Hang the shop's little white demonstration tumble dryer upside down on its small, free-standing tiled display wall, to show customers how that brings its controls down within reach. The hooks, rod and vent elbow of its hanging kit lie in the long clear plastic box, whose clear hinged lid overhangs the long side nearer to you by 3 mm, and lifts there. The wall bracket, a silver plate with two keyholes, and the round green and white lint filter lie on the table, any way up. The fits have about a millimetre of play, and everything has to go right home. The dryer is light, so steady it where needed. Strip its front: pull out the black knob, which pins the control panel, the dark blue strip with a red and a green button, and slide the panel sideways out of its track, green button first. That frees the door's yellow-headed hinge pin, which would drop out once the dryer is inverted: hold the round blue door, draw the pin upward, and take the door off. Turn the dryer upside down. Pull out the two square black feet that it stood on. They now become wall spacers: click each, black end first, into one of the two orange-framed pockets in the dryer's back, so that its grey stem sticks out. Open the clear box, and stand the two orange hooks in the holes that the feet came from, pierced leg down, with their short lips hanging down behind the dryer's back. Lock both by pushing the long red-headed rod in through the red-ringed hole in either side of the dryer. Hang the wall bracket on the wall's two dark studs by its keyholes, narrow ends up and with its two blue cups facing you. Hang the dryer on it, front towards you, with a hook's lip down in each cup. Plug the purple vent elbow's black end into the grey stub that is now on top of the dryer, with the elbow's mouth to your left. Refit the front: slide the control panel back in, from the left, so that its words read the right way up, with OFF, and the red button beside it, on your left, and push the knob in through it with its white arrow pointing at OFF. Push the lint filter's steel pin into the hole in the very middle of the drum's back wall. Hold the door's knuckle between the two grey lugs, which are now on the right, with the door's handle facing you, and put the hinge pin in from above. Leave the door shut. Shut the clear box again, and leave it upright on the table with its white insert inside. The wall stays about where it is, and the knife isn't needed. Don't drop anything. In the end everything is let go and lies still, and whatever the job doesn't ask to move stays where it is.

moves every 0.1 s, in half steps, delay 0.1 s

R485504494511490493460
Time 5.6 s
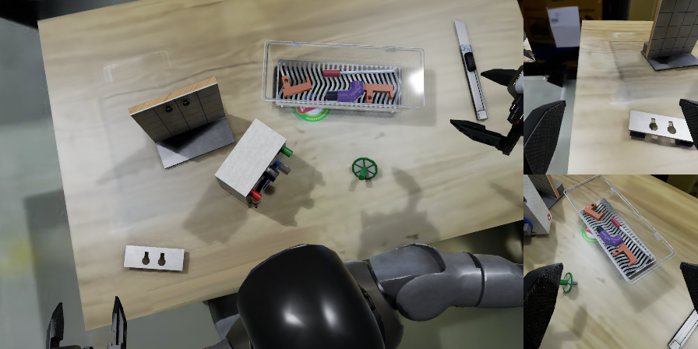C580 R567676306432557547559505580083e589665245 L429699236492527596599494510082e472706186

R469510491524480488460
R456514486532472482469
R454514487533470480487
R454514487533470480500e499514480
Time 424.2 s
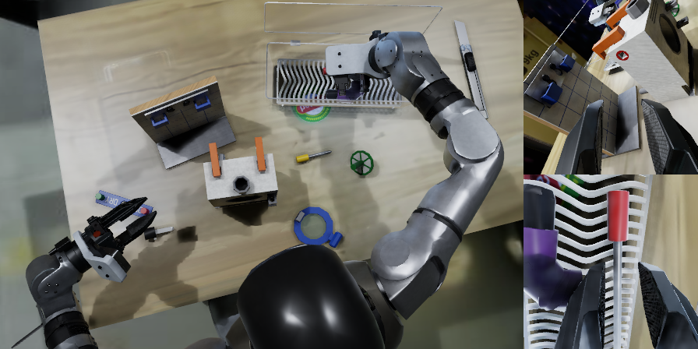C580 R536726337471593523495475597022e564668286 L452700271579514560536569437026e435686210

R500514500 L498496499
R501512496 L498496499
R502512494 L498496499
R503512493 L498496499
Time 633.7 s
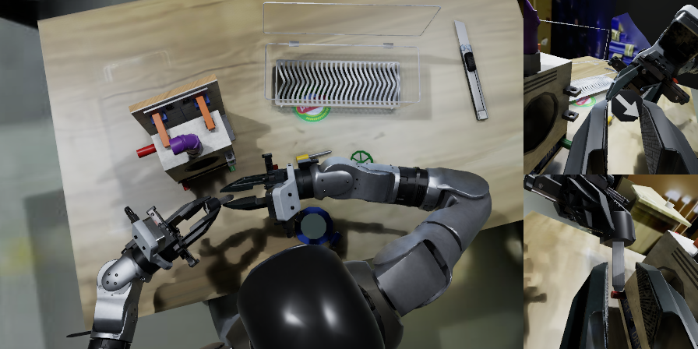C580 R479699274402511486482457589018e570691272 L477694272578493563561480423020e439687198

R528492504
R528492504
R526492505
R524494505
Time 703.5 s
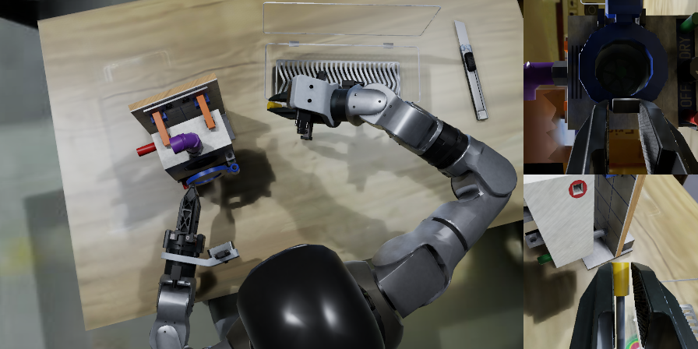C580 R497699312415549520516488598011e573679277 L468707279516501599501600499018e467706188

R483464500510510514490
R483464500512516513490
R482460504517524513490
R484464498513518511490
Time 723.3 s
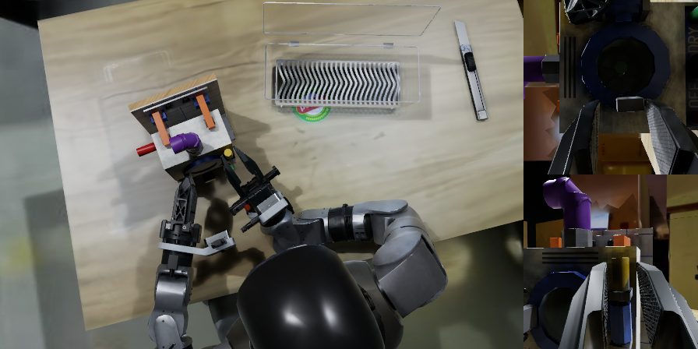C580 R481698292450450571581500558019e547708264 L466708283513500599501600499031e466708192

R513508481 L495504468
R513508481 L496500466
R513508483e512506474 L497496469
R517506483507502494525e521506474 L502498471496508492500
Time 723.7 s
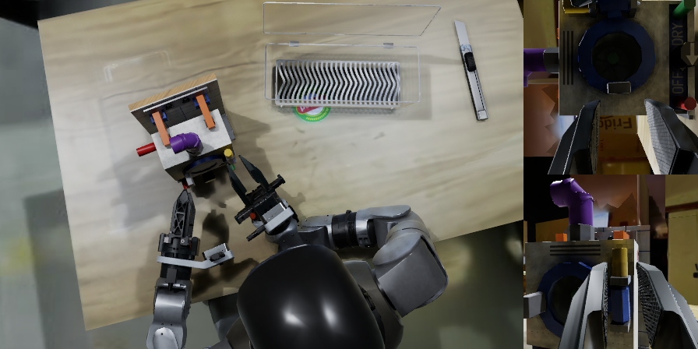C580 R483700289450451571582500558019e549709262 L465709278513501599501600499031e467705187

R522504482516506487525 L509500471490516486500
R517506483516504485516 L508500478490516486500
R515502495521508478500 L514502486487518478500
R513498505525514473500 L518504492480520473500
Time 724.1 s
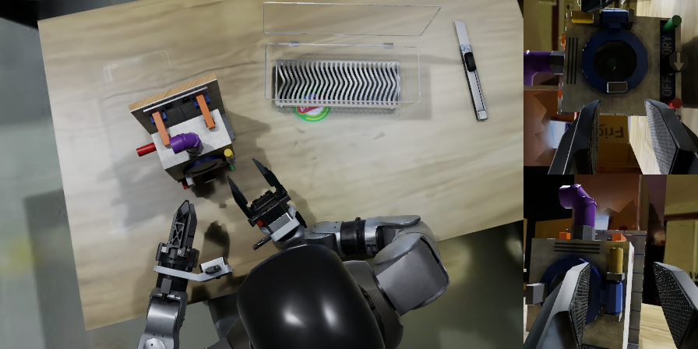C580 R486700286448448568583491556043e553709259 L466709273521504598507600494031e464702184

R513492511530518466500 L521508495476524467500
R512486513529518468500 L523510496474526467500
R515486518527520467500e531490492 L525512496475528465500
R514484520527520467500e528492489 L524510494475526465500
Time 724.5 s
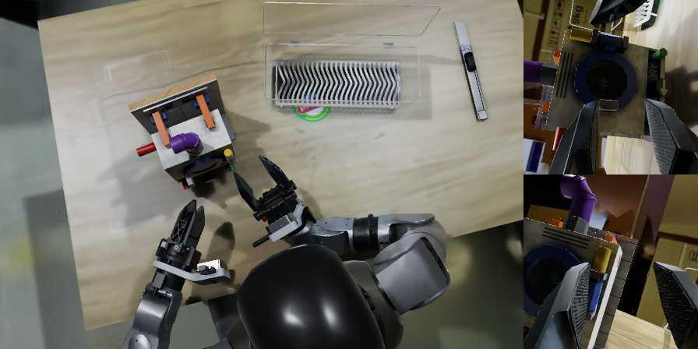C580 R489699288445448565583467545044e557707259 L470709273536511592522595480031e458700186

R514482525525524467500 L524510494475526465500
R515482529525524469500 L522510493474526467500
R511486521515518478500 L512508496482516478500
R513490522511518481500 L510508495484514479500
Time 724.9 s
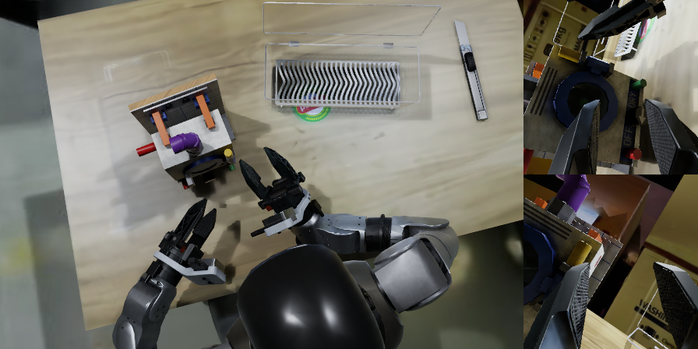C580 R491697292443449565580447528044e561706258 L475710272553515583534586463031e452698190

R514490525510520478500 L512508496484516479500
R514488525510520478500 L511508498484516479500
R515488527510520480500 L510508497482516480500
R515488527507520481500 L510508497484514481500
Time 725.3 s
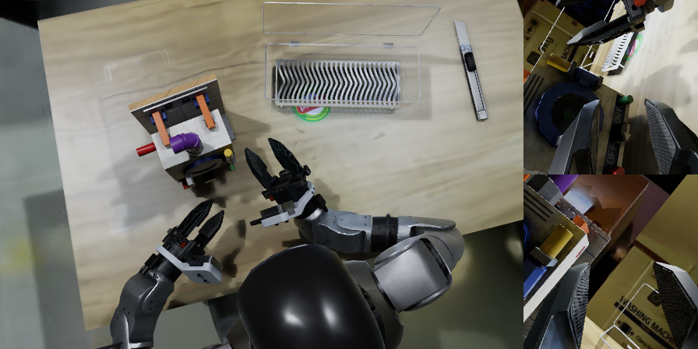C580 R493695295444453568575436517044e563705257 L478711272563515576540578452031e449698193

R519488530506520479500 L508506496484516481500
R515490523504516484500 L505506498487510484500
R514490525503516486500 L498504499492504493500
R514492526500516487500 L494504500
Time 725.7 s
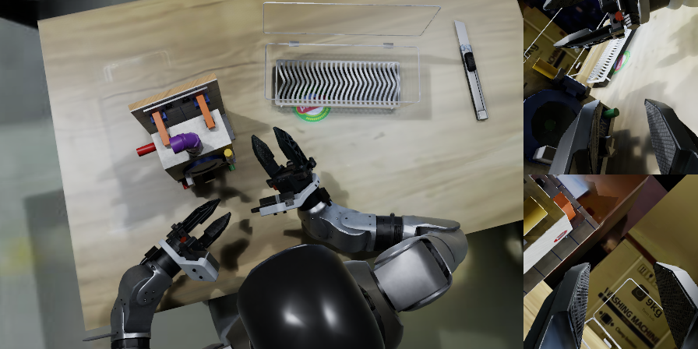C580 R495693300447457573569428508044e564705257 L480711271571514569543570443031e447698196

R519490530499518485500 L491504501
R519488530499520485500 L491504501
R520488531499518487500 L491504501
R520490533496518488500 L491502501
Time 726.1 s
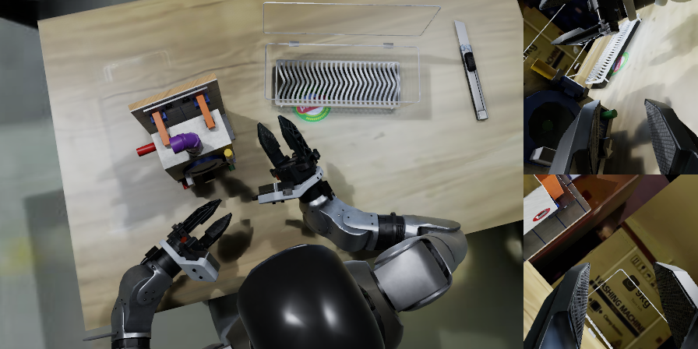C580 R497692304451462578563422502044e564705257 L481711271571514569543569442031e447698196

R520488533495516490500 L491502501
R518488532495516490500 L493502502
R517488530497514490500 L495502502
R519488530495514490500 L495502502
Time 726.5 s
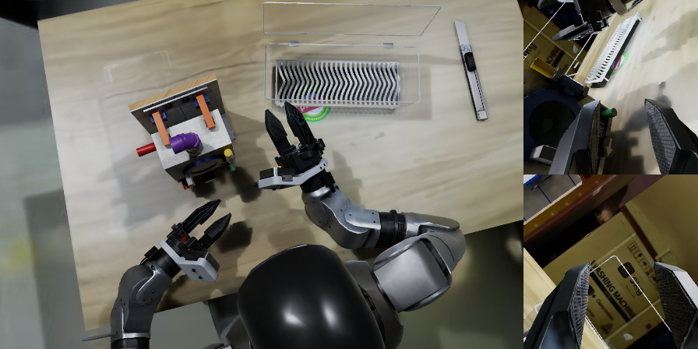C580 R500692310456469584558418500044e564705258 L480712271571514569543569442031e447698196

R521488529493512491500 L493502502
R522488532492512493500 L495502502
R522488532492512493500 L495502502
R520490533490512492500 L495502502
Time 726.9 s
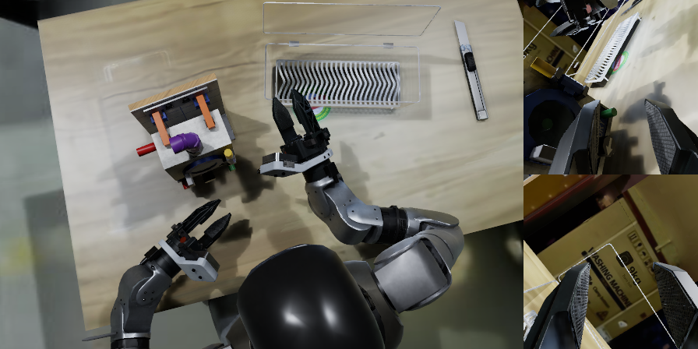C580 R503690314460475588554416500044e563704260 L480712271571514569543569442031e447698196

R516492525492510493500 L495502502
R519494524492508493500 L495502502
R522494526490508492500 L496500500
R525492531488508493500e500494511
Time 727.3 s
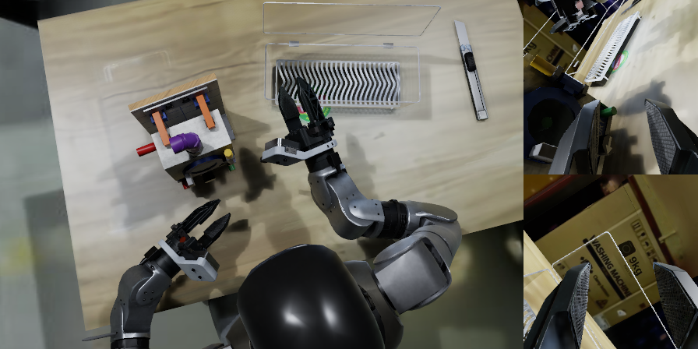C580 R506690318463482591550413503044e562704262 L480712271571514569543569442031e447698196

R523492530486508493500e498496512
R526488533488508493500
R522484527494508493500
R524488526492506493500
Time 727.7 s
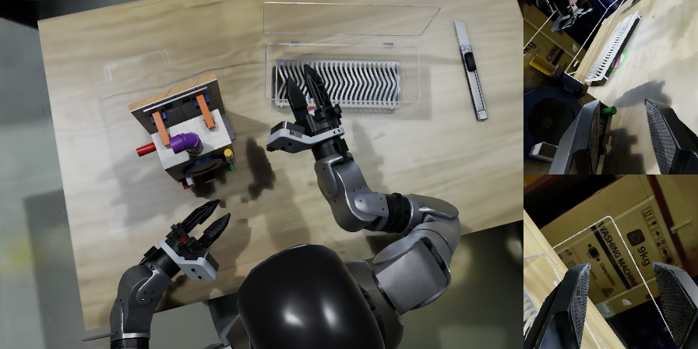C580 R509690323466493594546412510044e562703265 L480712271571515569543569442031e447698196

R524492526488502493500
R528492528486502493500
R527492529487502495500
R527490529488502493500
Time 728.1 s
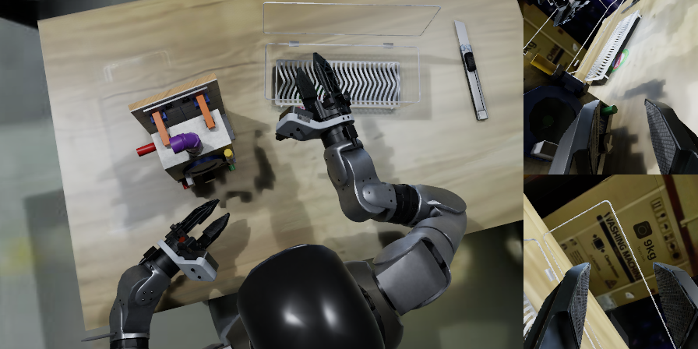C580 R513689327467502594542411517044e564700268 L480712271570515570543569442031e447698196

R521490523491502495500
R521490523489500494500
R526492522488498493500
R531490526488498491500e520480503
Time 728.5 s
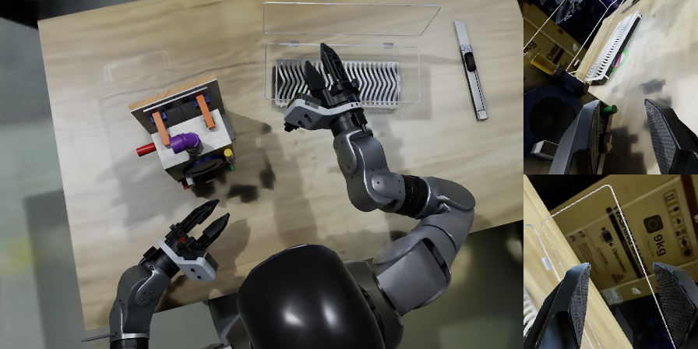C580 R516689330466511594539411524044e566697270 L480712271570515570543569442031e447698196

R531490526486498491500e518480503
R531492526488498493500
R535490526488496491500
R534492523488494491500
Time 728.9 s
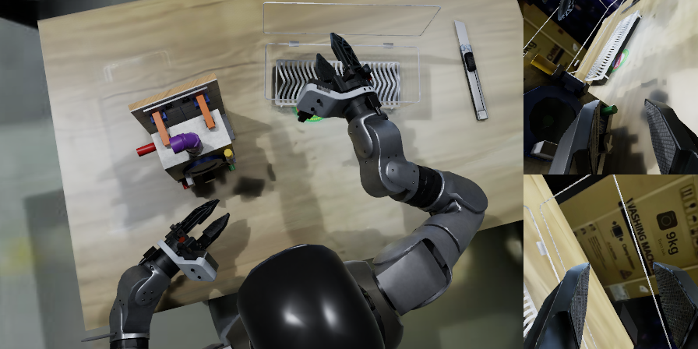C580 R520689333464521591534412534044e569693270 L480712271570515570543569442031e447698196

R536490524487492489500
R532488523489492489500
R527490519492494493500
R525488518494494493500
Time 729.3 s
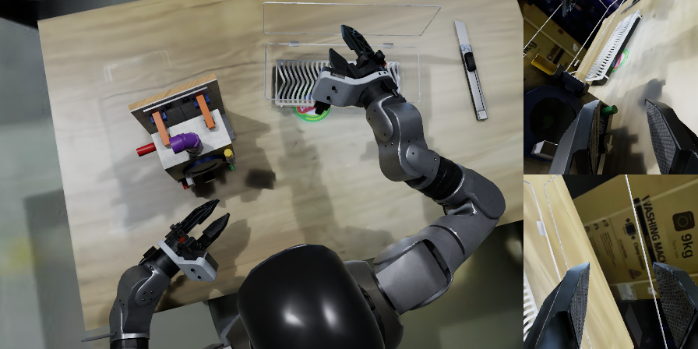C580 R525690336461532586525414543044e573689270 L480712271570515570543569442031e447698196

R526490516494494493500
R528488517495494492500
R527488514494494493500
R525486514496494494500
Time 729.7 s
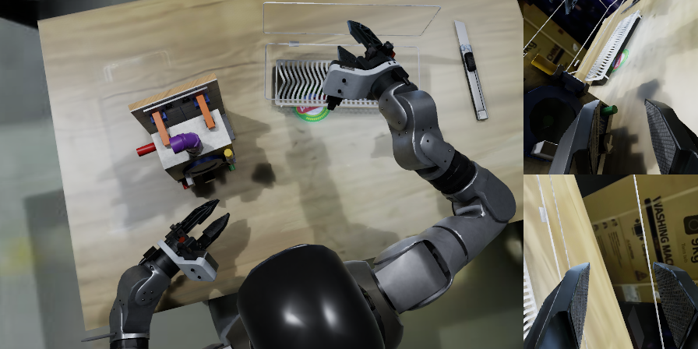C580 R528690338458538582519415549044e576686269 L480712271570515570543569442031e447698196

R523486513496496494500
R521486512498496495500
R519488511498496495500
R519488511
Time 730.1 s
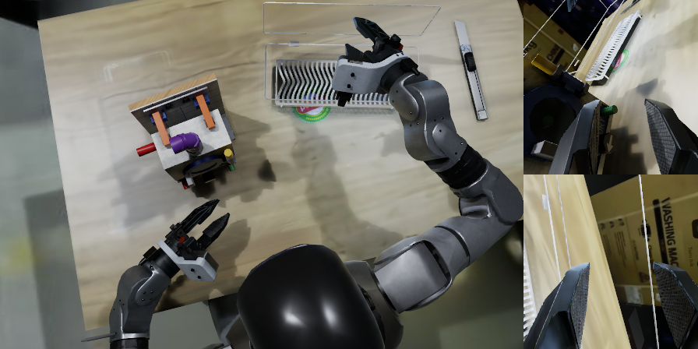C580 R530690339456543579513417553044e577684269 L480712271570515570543569442031e447698196

R519486511500498496500
R520486510500496496500
R520484510498496495500
R520486510499496497500
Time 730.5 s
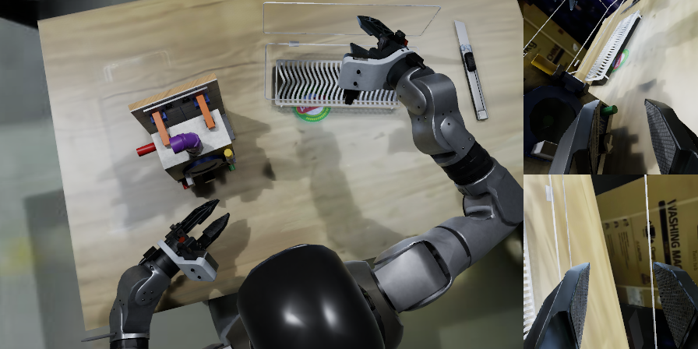C580 R532691339455547576509418556044e578682269 L480712271570515570543569442031e447698196

R519484511499496497500
R517484511499496497500
R519484511500498496500
R517482511500498496500
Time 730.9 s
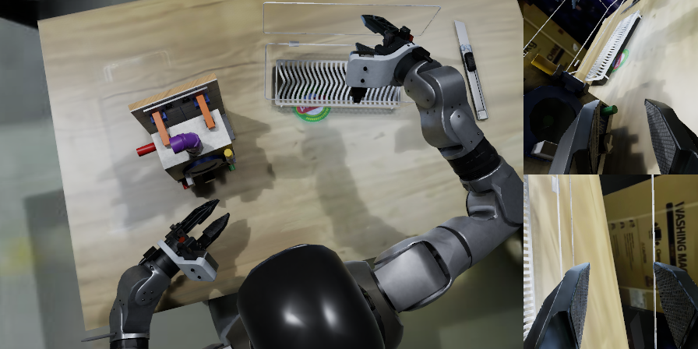C580 R534691340454551573504419559044e579680269 L480712271570515570543569442031e447698196

R515480510
R512480509
R508478507
R508480507
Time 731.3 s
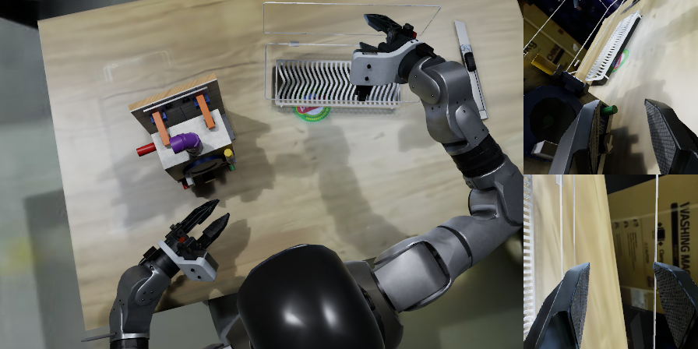C580 R535692340454553571501420560044e579679269 L480712271570515570543569442031e447698196

R508480507
R508480507
R508480507
R508480507
R508480507
R504486506
R503492503
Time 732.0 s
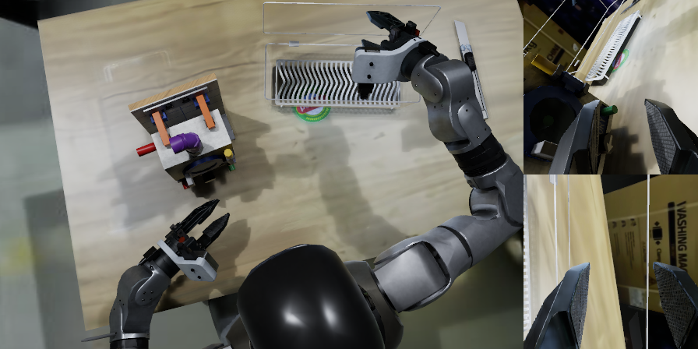C580 R536690341454552572502420559044e579679269 L480712271570515570543569442031e447698196

R501494503
R499496502
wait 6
R493508519498498499500
R484516537
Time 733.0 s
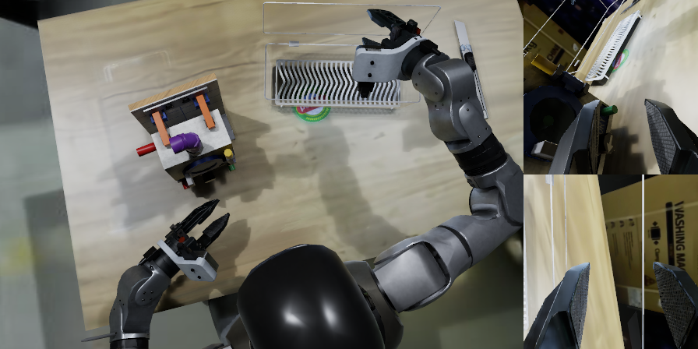C580 R536689341454551572503419559044e578679270 L480712271570515570543569442031e447698196

R477528549
R479542550494500498500
R488532532
R500528513495502496500
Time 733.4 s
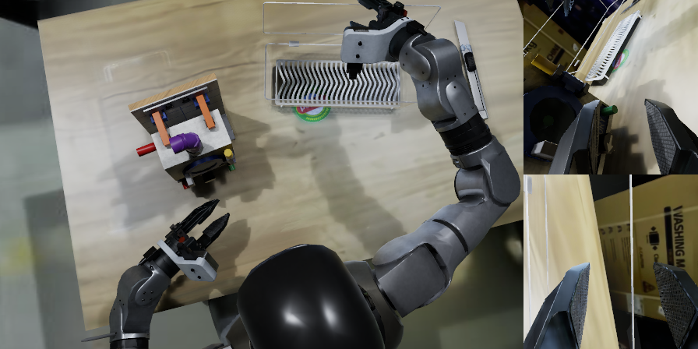C580 R531691349452551572503420559044e574679275 L480712271570515570543569442031e447698196

R500512472508500496482
R498504444520500499482
R493504423526498499486
R490516417524498498494
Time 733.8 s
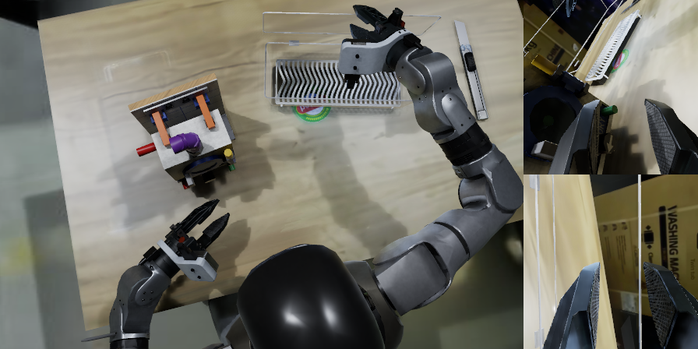C580 R532694344453547575502416554028e576681271 L480712271570515570543569442031e447698196

R491510426534500500493
R489502432540498500500
R492522437539498500495
R491532445537498499500
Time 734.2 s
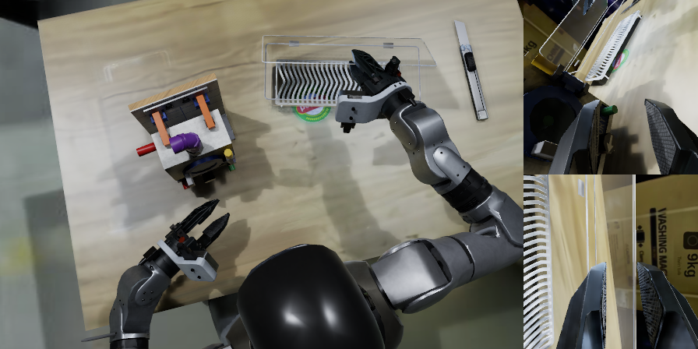C580 R532700331455536582503409541020e581686258 L480712271570515570543569442031e447698196

R489526462525496496500
R488526470518494496500
R488530474516496497500
R492540469513496499504
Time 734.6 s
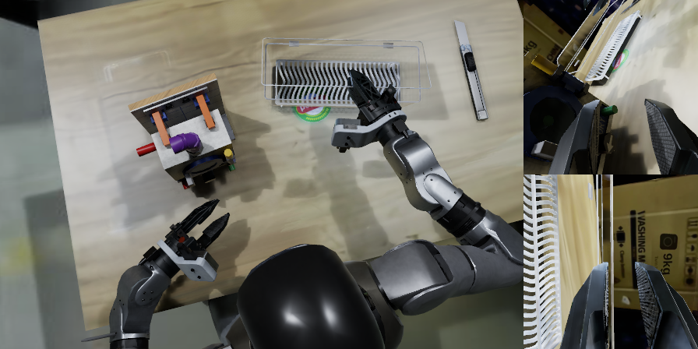C580 R531704326455523586501404527018e581689250 L480712271570515570543569442031e447698196

R497538469511498498500
R495528473509496499500
R494522476509498499500
R493520478504498500500
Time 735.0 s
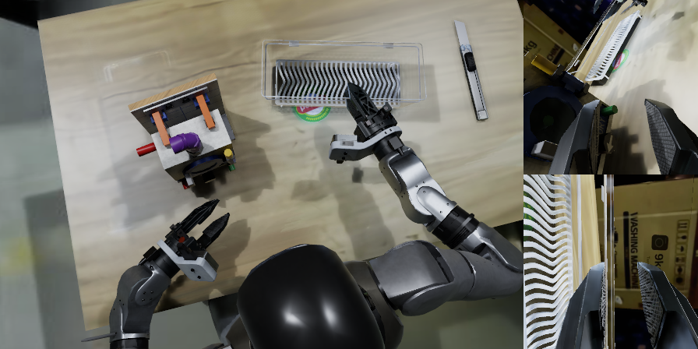C580 R531709322455517588501402519021e580691247 L480712271570515570543569442031e447698196

R495520479503498499500
R496514483
R496516483
R495518479498498499500
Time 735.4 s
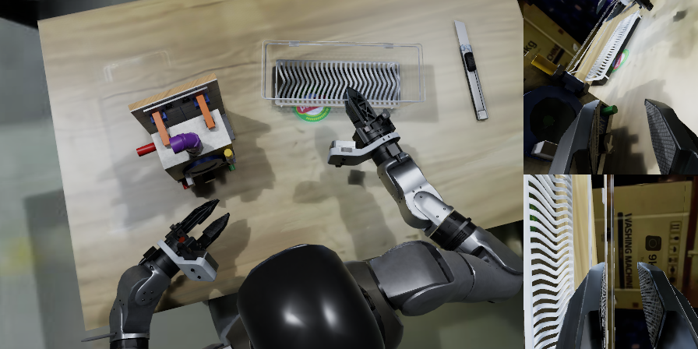C580 R531710321455513588501401515021e580692245 L480712271570515570543569442031e447698196

R496520477
R496520477
R495520479
R496518482
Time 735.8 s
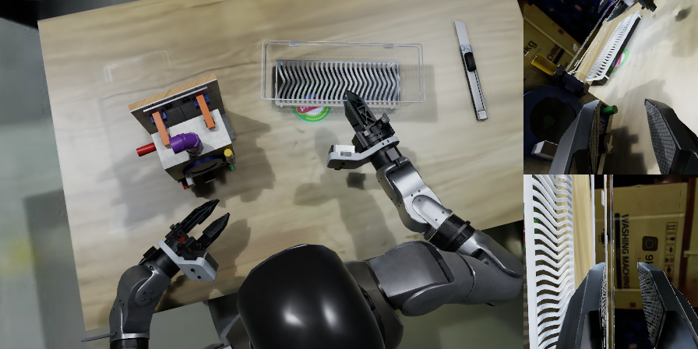C580 R531711320455511589501401512021e580692244 L480712271570515570543569442031e447698196

R497518484494498498500
R497518486494498500500
R497518486494498500500
R496518488492498499500
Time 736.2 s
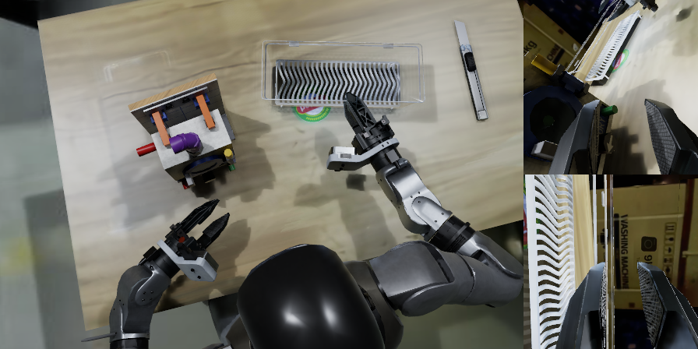C580 R531711319455510588501401512021e580692244 L480712271570515570543569442031e447698196

R496518488492498499500
R497518486492498499500
R497518486492500499500
R496518488492498499500
R496518488492498499500
R497518486493498497500
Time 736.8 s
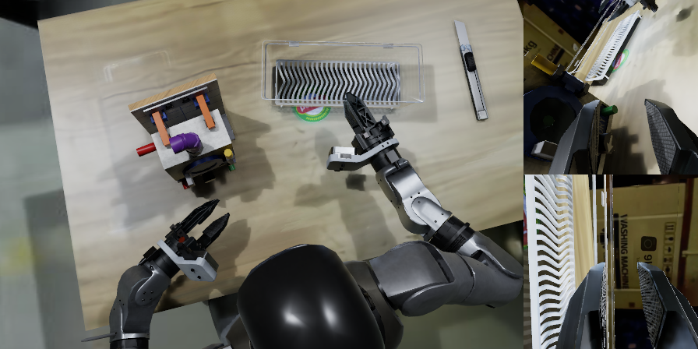C580 R531711319455510589501401512021e580693244 L480712271570515570543569442031e447698196

R497518486493498497500
R496518488492498499500
R497510490492498499500
R497506490492498499500
R497502486492498499500
R497498484
R498498478
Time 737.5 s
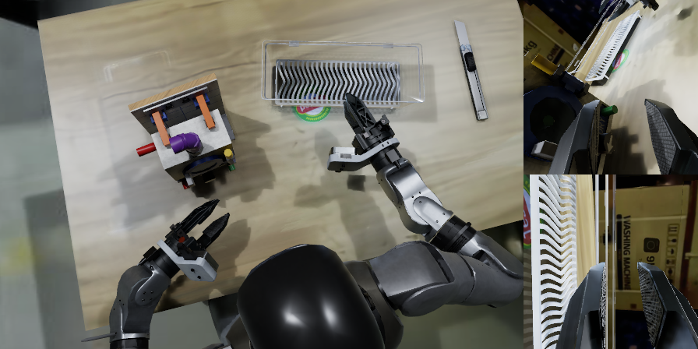C580 R531711318454513588500401514021e580692244 L480712271570515570543569442031e447698196

R495498473
R502494460
R508488456
R509484459
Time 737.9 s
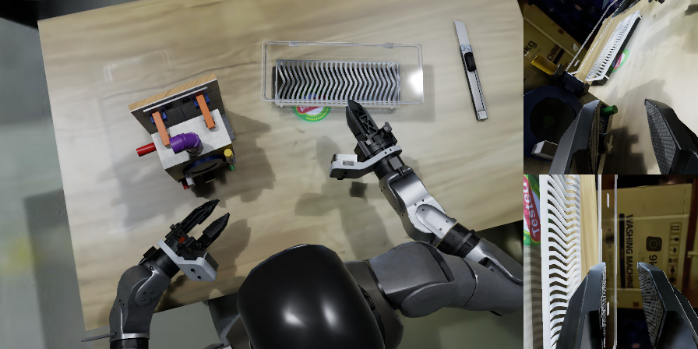C580 R532711314455514588500401516021e581690241 L480712271570515570543569442031e447698196

R504480465
R503484469
R502488473
R500490477
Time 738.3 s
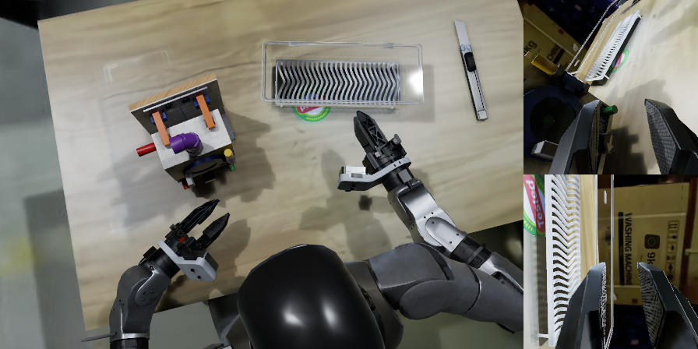C580 R535708310455514588500401515021e583686236 L480712271570515570543569442031e447698196

R500494478
R500494478
R500496478
R500496478e496494475
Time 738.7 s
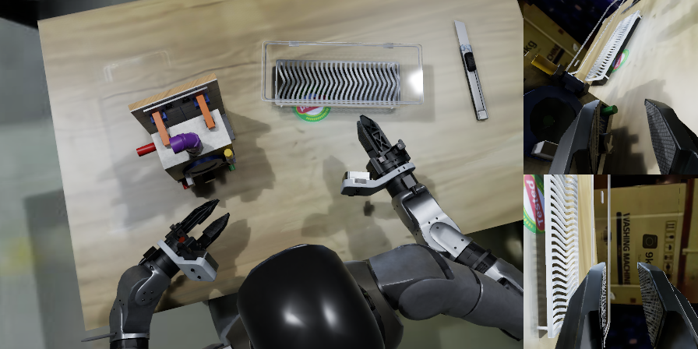C580 R536707307455513588500401515021e584683234 L480712271570515570543569442031e447698196

R499496480e496496477
R497498484
R496500488
R495502490
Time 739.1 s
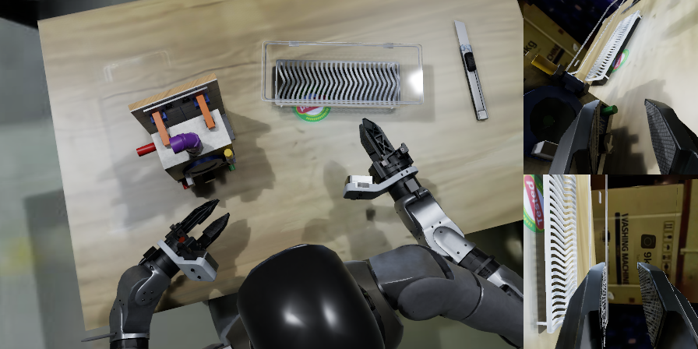C580 R536706306454512588500401514021e583683231 L480712271570515570543569442031e447698196

R495504490
R495504490
R495504490
R495504490
R495504490
R495504490
R495504490
R497504490
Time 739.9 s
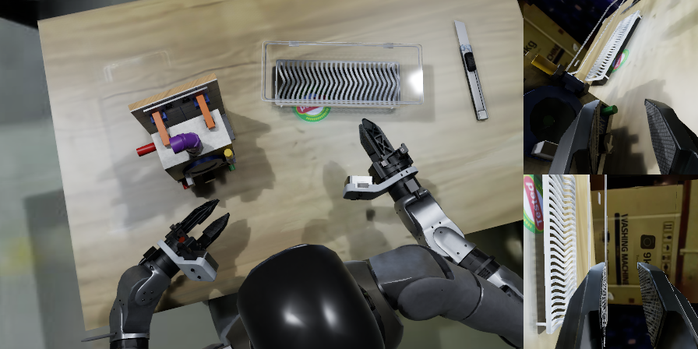C580 R536706306454512588500401514021e583683231 L480712271570515570543569442031e447698196

R500504496
R499502497
hold
hold
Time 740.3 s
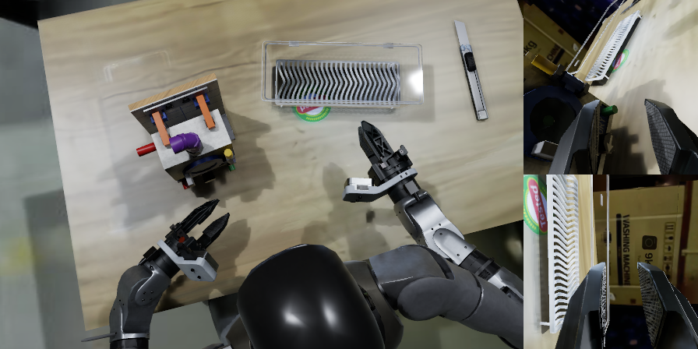C580 R536706305454513588500401515021e583682231 L480712271570515570543569442031e447698196

hold
hold
hold
hold
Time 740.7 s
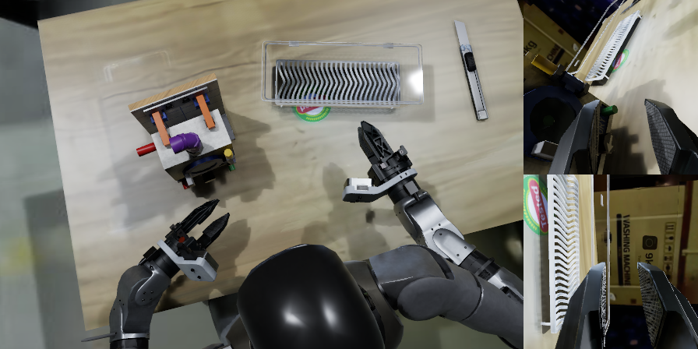C580 R536706305454513588500401515021e583682231 L480712271570515570543569442031e447698196

hold
hold
hold
hold
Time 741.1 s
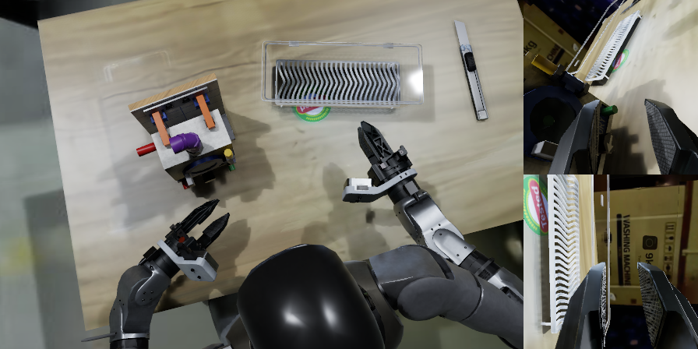C580 R536706305454513588500401515021e583682231 L480712271570515570543569442031e447698196

hold
hold
hold
hold
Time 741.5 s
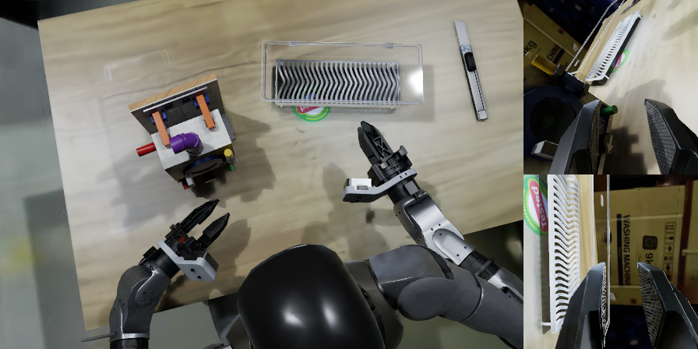C580 R536706305454513588500401515021e583682231 L480712271570515570543569442031e447698196

done
